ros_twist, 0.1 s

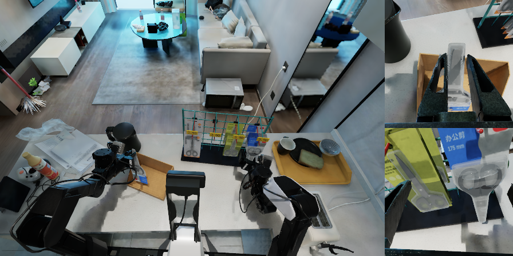R 417 -284 272, 97 -7 -23, -14 -95 -28, 100. L 384 270 295, 84 -27 -48, -24 -96 11, 19. Camera -43 -19 1051, 62 2 -79, 6 -100 1

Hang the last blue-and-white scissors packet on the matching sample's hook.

right_twist: {linear: {x: -0.028, y: 0.075, z: 0.006}, angular: {x: 0.69, y: 0.09, z: -0.19}}
right_gripper: {position: 0.101}
left_twist: {linear: {x: -0.003, y: -0.068, z: 0.014}, angular: {x: -0.53, y: 0.18, z: 0.31}}
left_gripper: {position: 0.000}
